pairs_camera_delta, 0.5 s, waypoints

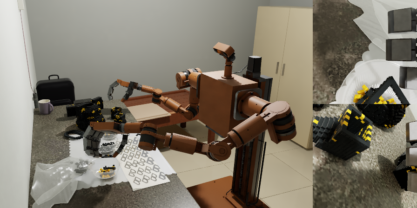R -276 -32 2216, -14 98 -16, 66 -3 -75, 75, tips -131 -44 139, -176 -129 132, -155 -159 128, -130 -185 116. L -238 251 1462, 7 98 -18, -97 2 -25, 44, tips -132 58 131, -150 119 119, -113 135 124, -88 160 115. Base. Head -9 43. Camera 868, 0 -94 -34

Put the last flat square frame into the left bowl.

R: position x=+0 y=+0 z=+0 grip=-1 thumb thumb_x=+0 thumb_y=+0 thumb_z=+0 index index_x=+0 index_y=+0 index_z=+0 ring ring_x=+0 ring_y=+0 ring_z=+0 | L: position x=+1 y=+50 z=+15 rotation rx=-0.4 ry=+0.1 rz=-0.4 grip=-1 thumb thumb_x=+0 thumb_y=+0 thumb_z=+0 index index_x=+0 index_y=+0 index_z=+0 middle middle_x=+0 middle_y=+0 middle_z=+0 | base forward=+0 left=+0 turn_left=+0.0
